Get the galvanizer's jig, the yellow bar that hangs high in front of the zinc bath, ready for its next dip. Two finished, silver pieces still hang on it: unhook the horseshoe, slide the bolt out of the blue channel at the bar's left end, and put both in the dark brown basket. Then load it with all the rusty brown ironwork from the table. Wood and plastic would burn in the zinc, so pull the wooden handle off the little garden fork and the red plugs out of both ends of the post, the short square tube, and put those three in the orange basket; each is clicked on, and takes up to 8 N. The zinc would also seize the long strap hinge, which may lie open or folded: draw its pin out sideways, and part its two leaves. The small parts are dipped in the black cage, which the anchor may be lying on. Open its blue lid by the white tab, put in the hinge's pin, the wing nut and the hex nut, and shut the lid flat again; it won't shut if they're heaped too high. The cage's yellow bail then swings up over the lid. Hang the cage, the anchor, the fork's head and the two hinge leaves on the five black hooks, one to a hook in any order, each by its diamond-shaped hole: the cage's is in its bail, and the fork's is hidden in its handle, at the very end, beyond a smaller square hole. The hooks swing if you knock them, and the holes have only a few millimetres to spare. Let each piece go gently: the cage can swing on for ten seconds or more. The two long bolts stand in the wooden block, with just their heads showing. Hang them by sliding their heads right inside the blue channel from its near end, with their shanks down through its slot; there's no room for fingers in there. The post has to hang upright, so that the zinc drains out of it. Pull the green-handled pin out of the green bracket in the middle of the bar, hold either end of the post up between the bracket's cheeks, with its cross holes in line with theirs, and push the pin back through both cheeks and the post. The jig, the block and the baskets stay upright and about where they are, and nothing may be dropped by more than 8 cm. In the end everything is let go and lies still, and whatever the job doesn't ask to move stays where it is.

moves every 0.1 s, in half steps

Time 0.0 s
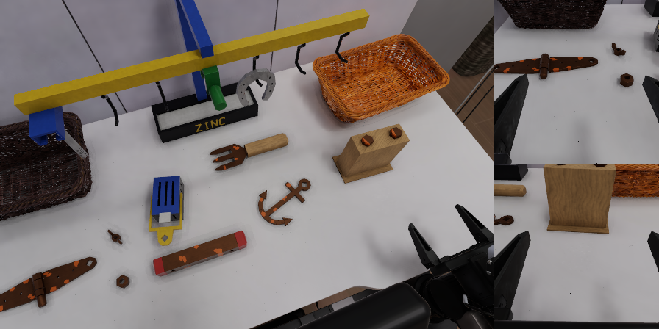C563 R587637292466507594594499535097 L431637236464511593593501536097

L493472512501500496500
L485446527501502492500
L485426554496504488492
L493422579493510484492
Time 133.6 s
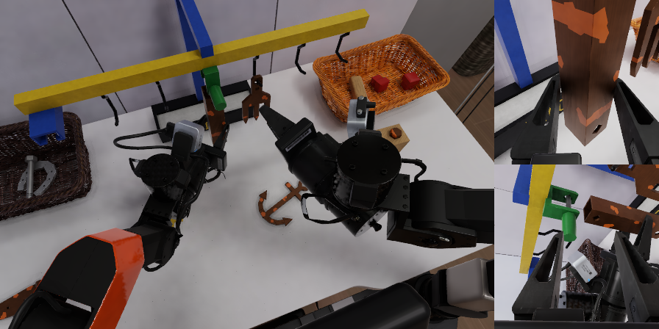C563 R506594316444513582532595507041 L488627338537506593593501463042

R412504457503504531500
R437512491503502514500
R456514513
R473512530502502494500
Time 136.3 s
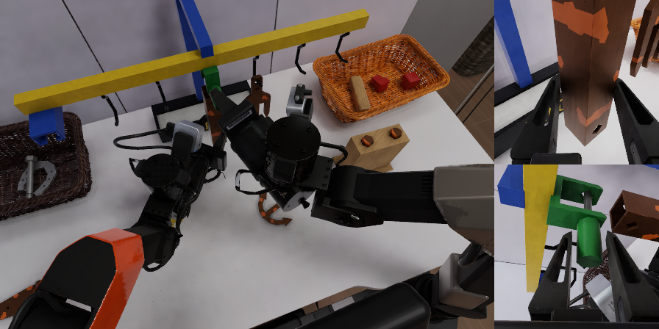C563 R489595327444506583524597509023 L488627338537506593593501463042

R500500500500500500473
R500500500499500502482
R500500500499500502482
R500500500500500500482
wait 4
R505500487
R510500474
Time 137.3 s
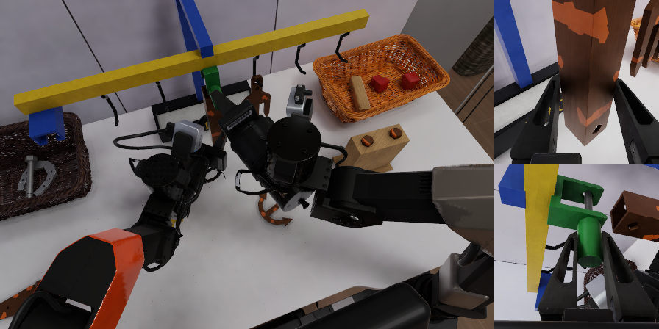C563 R489595327444505583524597510019 L488627338537506593593501463042

R512500464
R513502460
R508502473
R508502475
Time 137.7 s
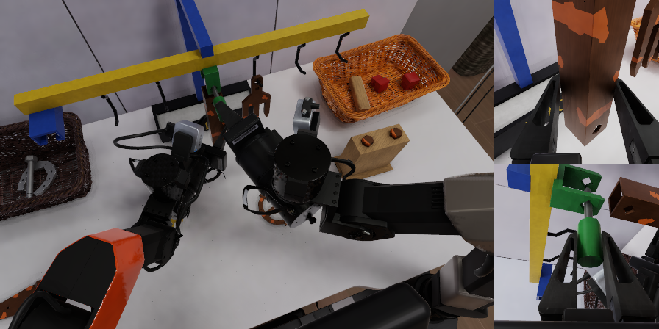C563 R491595322444505583524597510019 L488627338537506593593501463042

R508500475
R508502473
R505502481
R505502482
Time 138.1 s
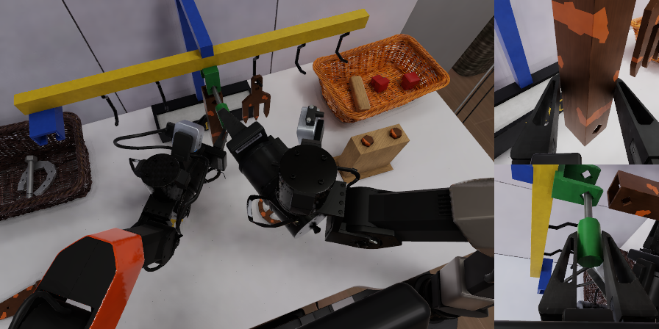C563 R492596319444505583524597510019 L488627338537506593593501463042

R505502481
R506502479
R506502479
R505502482
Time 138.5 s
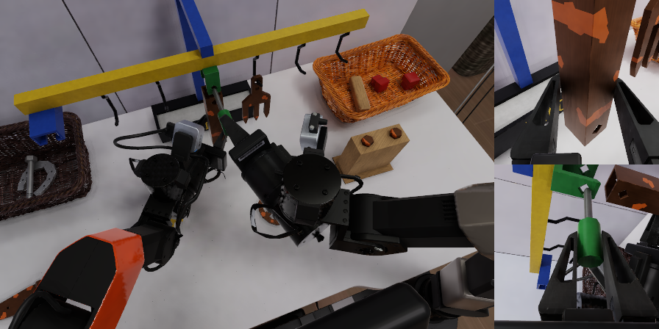C563 R493596316444506583524596510019 L488627338537506593593501463042

R502498488
R503496493
R502494494
R502494494
R502494494
R501496496
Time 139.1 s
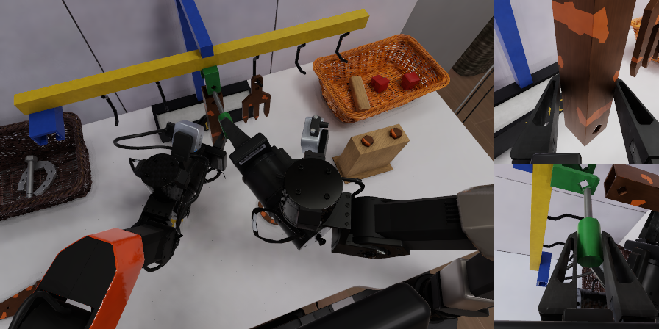C563 R493596315444506583525596510019 L488627338537506593593501463042

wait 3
L501496498
L501490496
L501486496503502499490
L501480498
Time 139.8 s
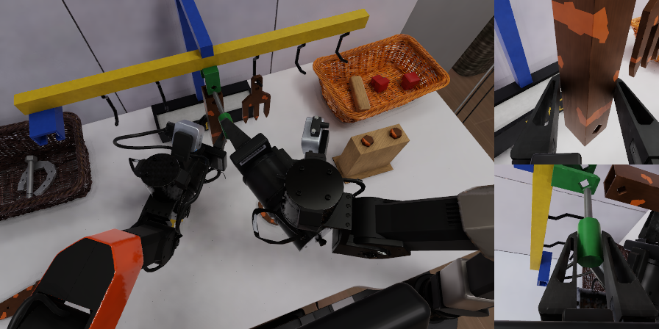C563 R493596314444506583525596510019 L488627338537507593593501463042

L500478500503498499490
L500480500
L501478498
L501478496
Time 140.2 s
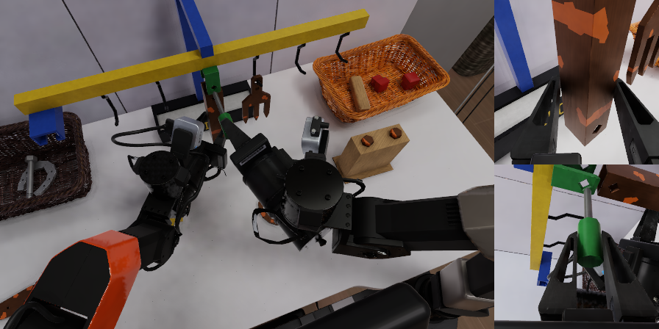C563 R493596314444506583525596510019 L488624338537506593593501463042

L501480498501498498490
L501478498
L503478499
L501480498
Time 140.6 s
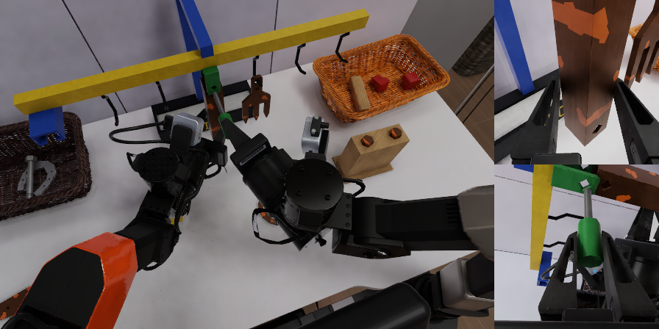C563 R493596314444506583525596510019 L488621338536506593593500464042

L501478498
L498476499
L498478499
L498478499
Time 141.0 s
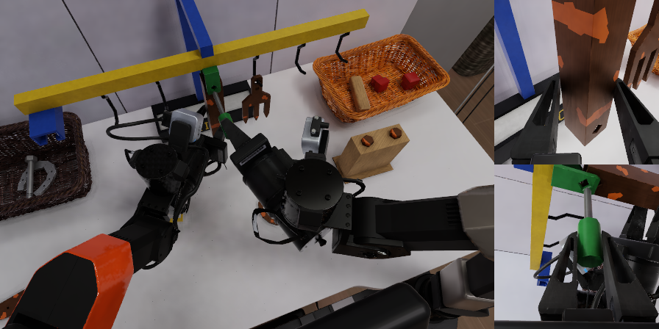C563 R493596314444506583525596510019 L488618338536506593593500464042

L498478499
L498480499
L498484499
L498490499
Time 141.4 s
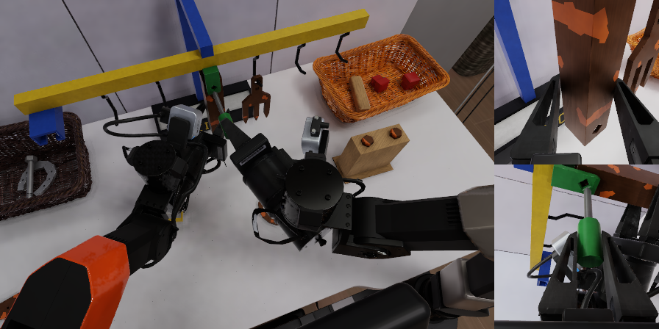C563 R493596314444506583525596510019 L488616338536506593593500464042

L498496499
L498496499
hold
hold
hold
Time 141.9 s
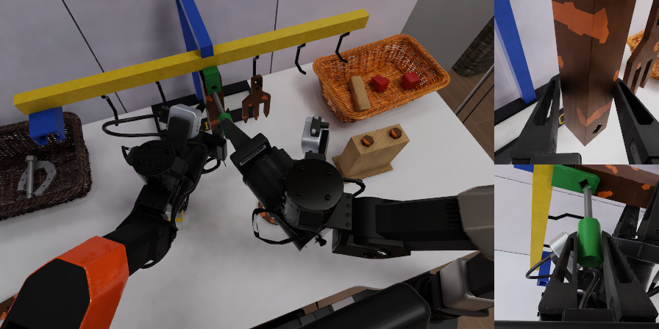C563 R493596314444506583525596510019 L488616338536505593593500464042

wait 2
R498500506
R496500511
R496500516
R495500518
R495500519
R493502519
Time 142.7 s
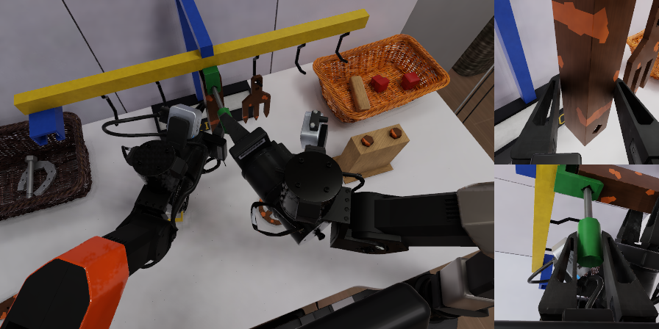C563 R493595316444506582524597510019 L488616338536505593593500464042

R493502519
R493504519
R495504519
R495504519
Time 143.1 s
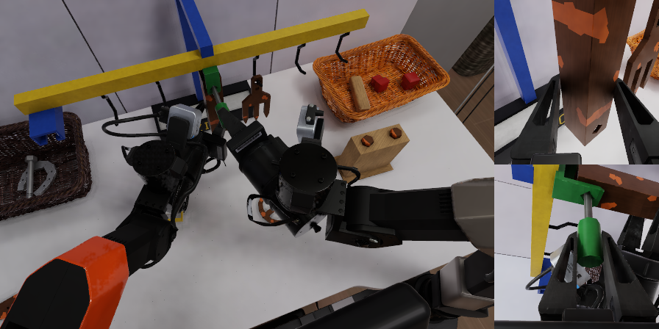C563 R492595319444506582524597510019 L488616338536505593593500464042

R495502519
R493502519
R493502519
R493504519
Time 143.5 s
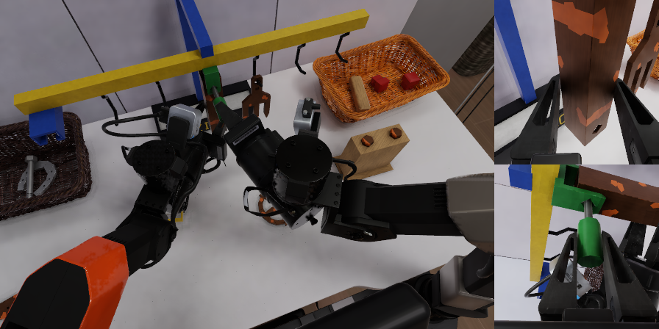C563 R491595322444506583524597510019 L488616338536505593593500464042

R495502519
R495502519
R495502519
R493504519
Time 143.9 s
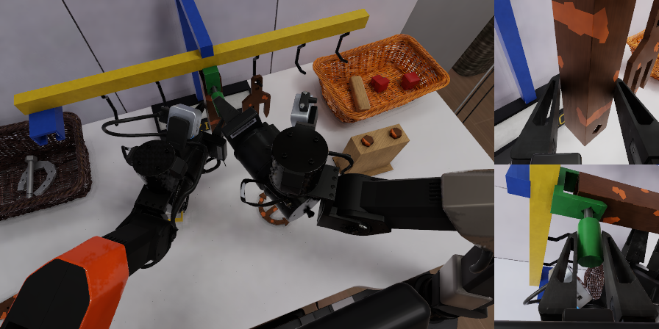C563 R490595324444506583524597510019 L488616338536505593593500464042

R493504519
R492504521
R495502519
R497502514
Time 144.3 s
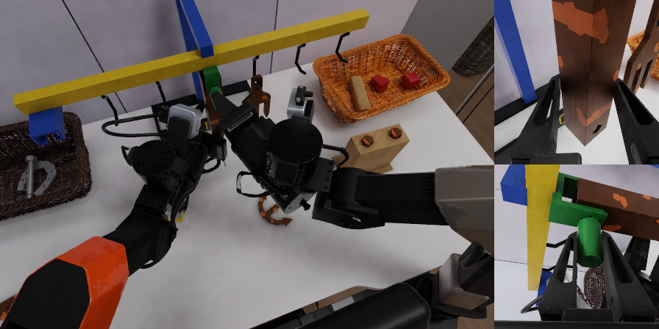C563 R489595326444506583524597510019 L488616338536505593593500464042

R499502508
R498502506
R498502506
R500502506
R500502506
R500502504
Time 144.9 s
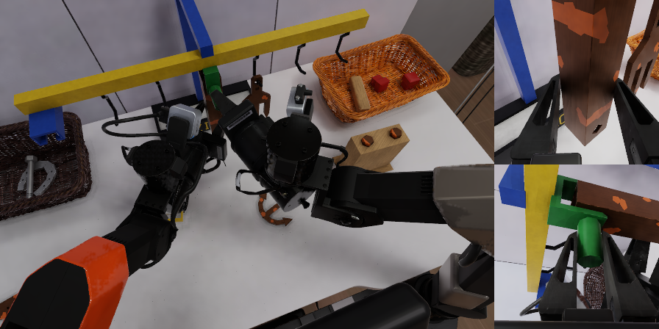C563 R489595327444506583524597510019 L488616338536505593593500464042

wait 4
L497500501
R500500500500500500518 L497500501500500500514
R500500500500500500518 L500500500500500500506
R500500500500500500515
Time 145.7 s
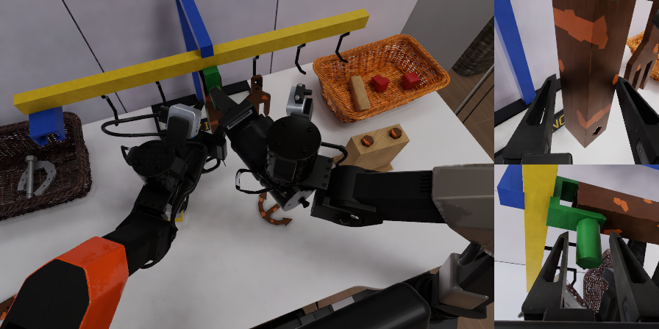C563 R489595327444506583524597510033 L488615338536505593593500464049

hold
L499504502
L499504502
L500504500
L500504500500500500517
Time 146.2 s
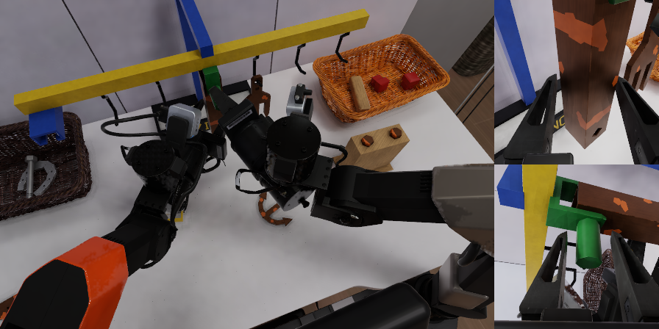C563 R489596327444506583524597509035 L488615338536505593593500464050

L500502500500500500517
L500502500500500500511
hold
hold
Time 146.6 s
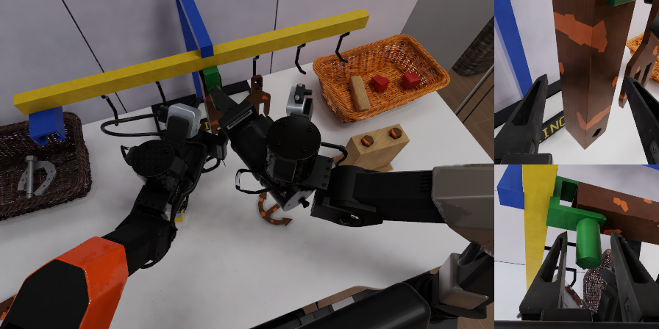C563 R489596327444506583524597509035 L488614338536504593593500464064

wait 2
R507500483 L494498483
R512500470 L487498467
R512502464 L485498462
R512494470 L487490472
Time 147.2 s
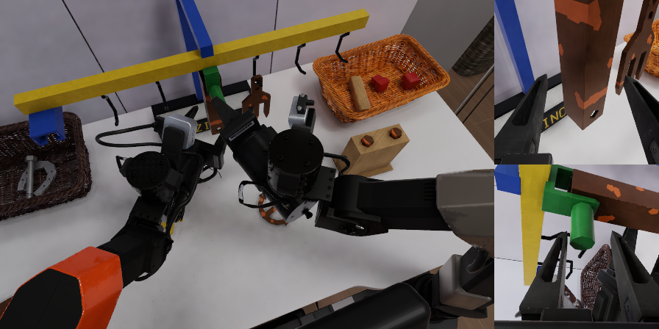C563 R490597324444507583525596509035 L487616334536505593593500464064

R509492476 L488490476
R508494479 L488494480
R507496481 L490496481
R508496484 L491496484
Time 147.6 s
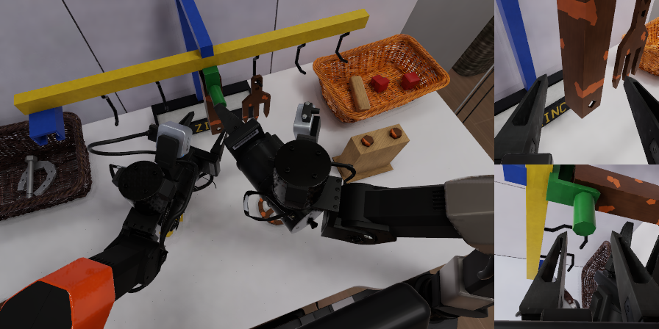C563 R491597320444506583525596509035 L486615330536505593593500464064

R508496484 L491496484
R507496481 L491496484
R506496485 L491496486
R504496489 L492496493
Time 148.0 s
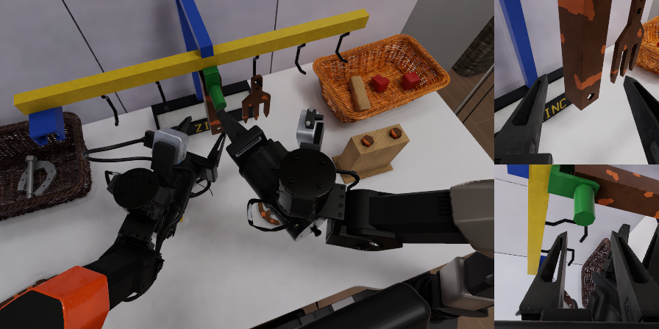C563 R492596318444506582525596510035 L485615327536504593593500464064

R504496495 L494496498
R503498497
hold
hold
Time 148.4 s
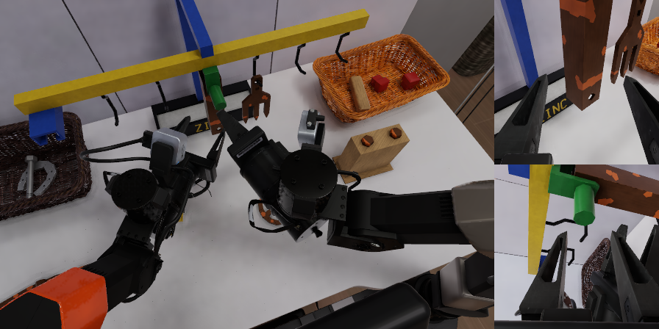C563 R492596317444506582525596510035 L484614327536504593593500464064

hold
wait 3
L491518479493496502494
L480534458486490503494
L471546431480484503487
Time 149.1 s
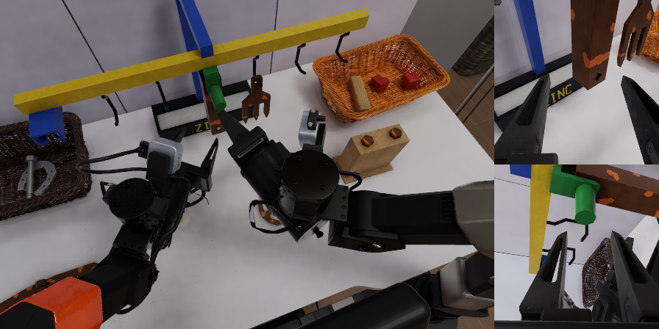C563 R492596317444506582525596510035 L480619322531511594595499469058

L467550414477482504490
L470552407475484503484
L468552406477484504488
L468552406477482504483
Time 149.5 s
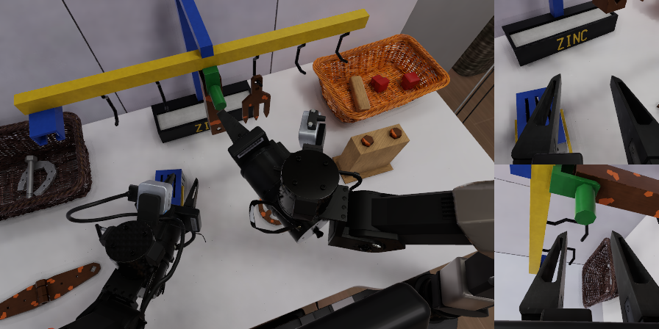C563 R492596317444506582525596510035 L473632306517529594598498483038

L468554406475482503489
L468554406475484503484
L468554406477484504489
L467554408477484504484
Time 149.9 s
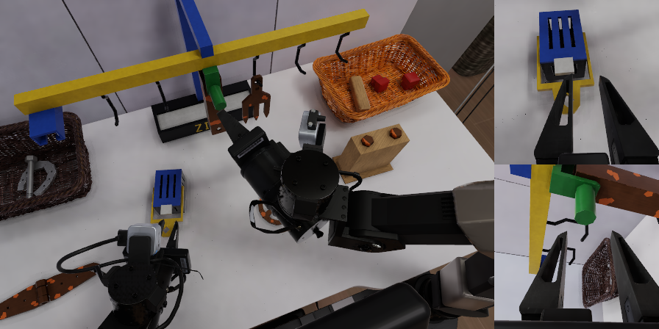C563 R492596317444506582525596510035 L465644288503546589600498497019

L470554411477484504489
L476544430481488504491
L483538450484492502500
L494524487494496500500
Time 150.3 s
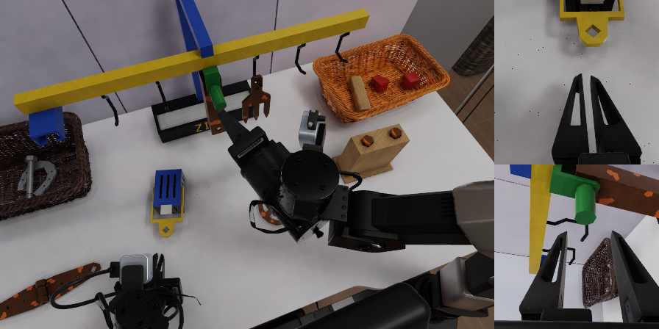C563 R492596317444506582525596510035 L460653277495556583600500506006

L504514512
L507512531
L506518534
L503512525
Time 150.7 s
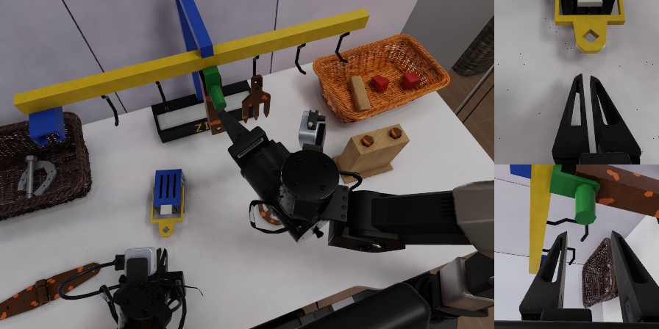C563 R492596317444506582525596510035 L461655280495556582600499506006

L502508511
L502502505
L500500504
L500498504
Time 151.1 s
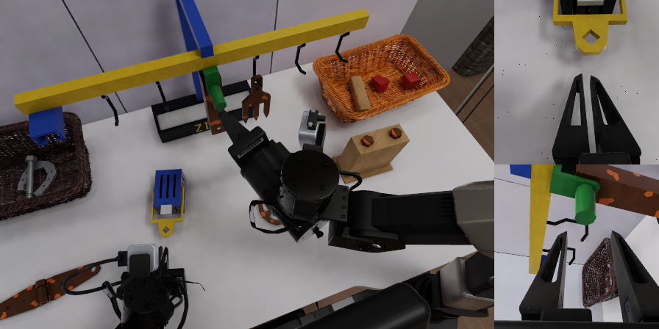C563 R492596317444506582525596510035 L461656281495557582600500506006

hold
L503498503
hold
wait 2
L503510520498498499500
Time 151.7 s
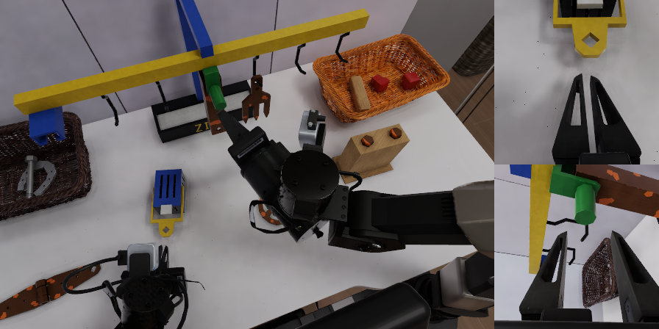C563 R492596317444506582525596510035 L461656282495557582600500506006

L506518541494498500500
L502528544494498500500
L499532536
L496504520
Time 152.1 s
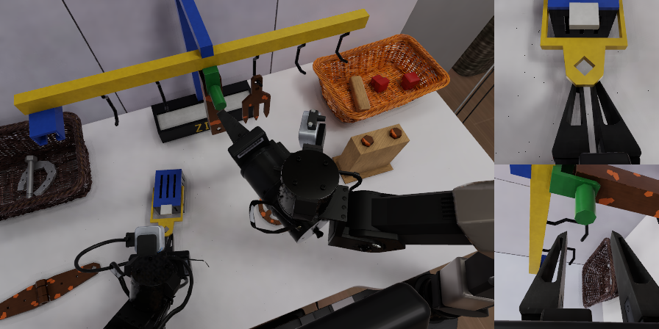C563 R492596317444506582525596510035 L462658289495558582600499507006

L496472509501500503500
L498454506506500500500
L497452507509498499500
L498456510507498498500
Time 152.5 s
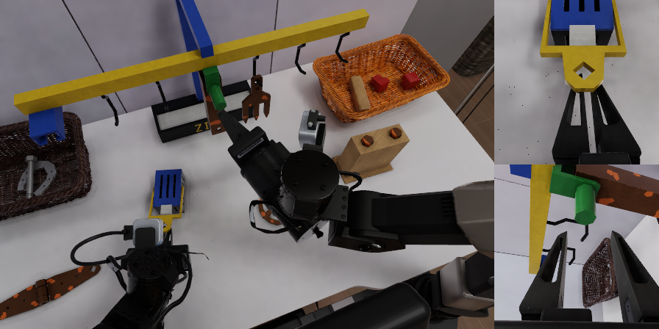C563 R492596317444506582525596510035 L462653291495557582600500507006

L499456513509500499500
L497456518509500499500
L495458519508500501500
L494464521508498501500
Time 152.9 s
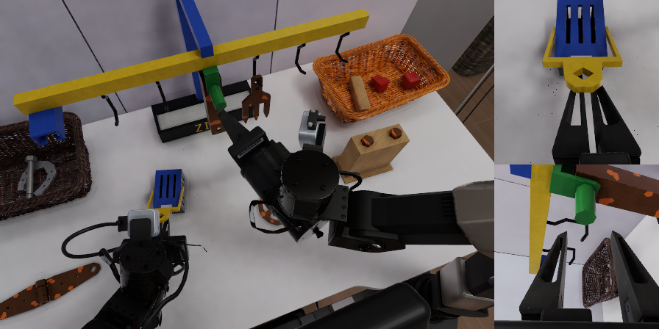C563 R492596317444506582525596510035 L462646294494553585600500507006

L496470520506498500500
L496474520504500500500
L496474522506500500500
L494474528506498500500
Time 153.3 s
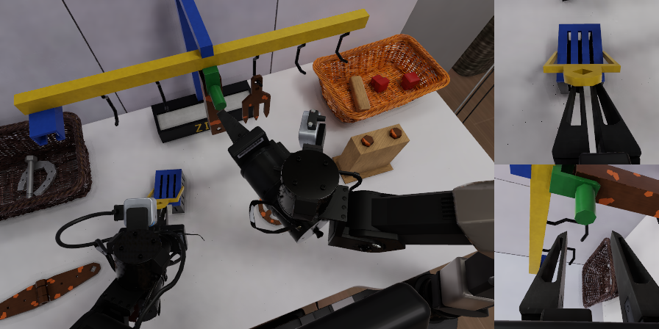C563 R492596317444506582525596510035 L462641298494550587600500506006

L495474530504498500500
L496478533504500500500
L495486530
L495492530502498501500
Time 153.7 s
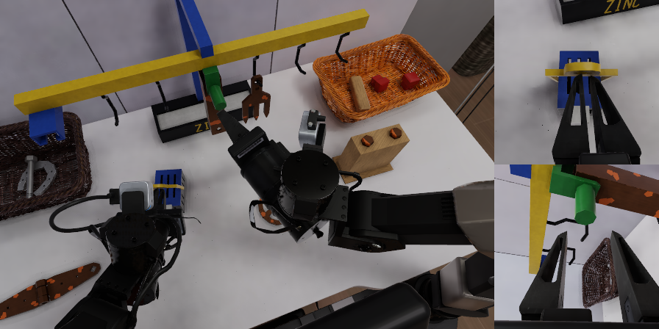C563 R492596317444506582525596510035 L461636304495546589600499506006

L495492530
L495496535502500501500
L496498537
L495504530502498501500
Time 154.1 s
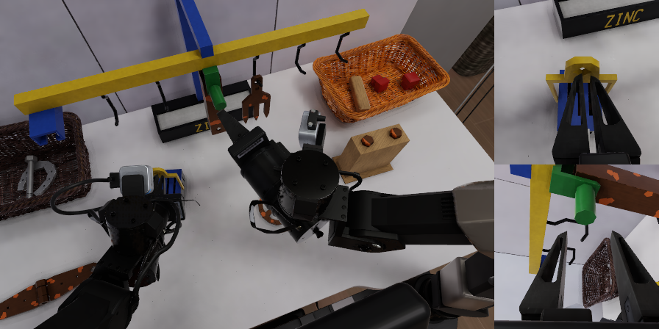C563 R492596317444506582525596510035 L461633310495544590600499507006

L498510512499498502540
L497518497499500502540
L498512495499500502540
L497510497497500501540
